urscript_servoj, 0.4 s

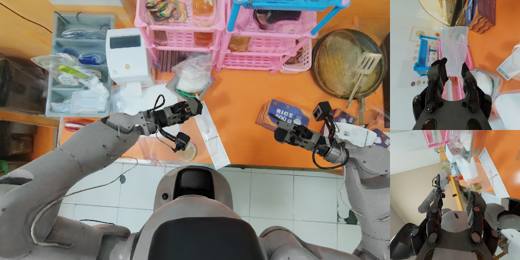R joints 19 13 -3 -118 79 27 51, 361 -258 314, 41 84 -36, -27 -26 -93, 60. L joints 113 75 -100 -120 28 37 42, 416 9 309, 35 -91 -23, -33 11 -94, 31. Camera 285 13 931, 10 0 -100, 4 -100 0
servoj([0.3378, 0.2192, -0.0581, -2.0522, 1.3720, 0.4712, 0.8826]) # right
rq_move(129) # right
servoj([1.9729, 1.3115, -1.7477, -2.0952, 0.4923, 0.6499, 0.7301]) # left
rq_move(189) # left

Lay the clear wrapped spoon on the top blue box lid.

servoj([0.3216, 0.1675, -0.1370, -2.1637, 1.5103, 0.3215, 0.7302]) # right
servoj([2.1163, 1.3594, -1.9077, -2.0261, 0.5205, 0.8295, 0.6763]) # left
rq_move(201) # left
